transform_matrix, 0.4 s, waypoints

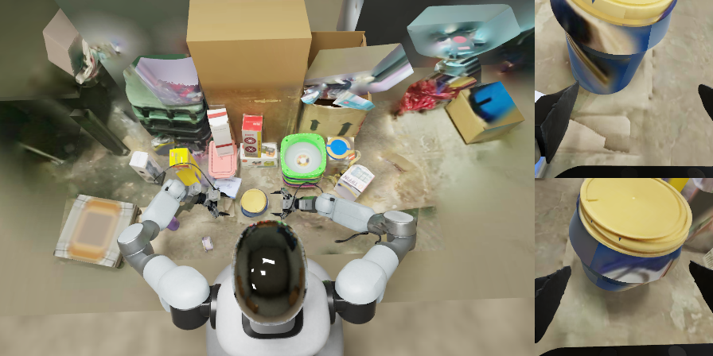R 421 -4 158, 21 82 -54, 95 -4 30, 91. L 419 196 142, -8 -73 -68, -99 -3 14, 92. Camera 10 -2 1609, 35 1 -94, -3 -100 -2
right matrix: -0.221 0.953 0.207 0.421 0.577 -0.043 0.815 -0.004 0.786 0.300 -0.541 0.158; gripper: 0.091
left matrix: 0.121 -0.990 -0.077 0.419 -0.683 -0.027 -0.730 0.196 0.720 0.141 -0.679 0.142; gripper: 0.092

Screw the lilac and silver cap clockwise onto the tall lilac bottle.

right matrix: -0.220 0.953 0.207 0.421 0.578 -0.043 0.815 -0.004 0.786 0.299 -0.542 0.158; gripper: 0.092
left matrix: 0.197 -0.980 -0.022 0.328 -0.903 -0.173 -0.393 0.246 0.381 0.097 -0.919 0.141
